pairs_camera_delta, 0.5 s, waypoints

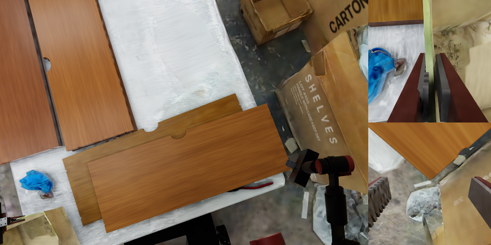R 480 202 1096, 13 21 97, 45 -89 13, 66. L -621 367 953, 51 11 85, 24 94 -26, 5. Camera 1191, 0 -15 -99

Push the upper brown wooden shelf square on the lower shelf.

R: position x=-22 y=-5 z=+36 rotation rx=+0.0 ry=+0.1 rz=-0.1 | L: position x=+1 y=+11 z=+40 rotation rx=-0.1 ry=+0.0 rz=-0.1 grip=-5
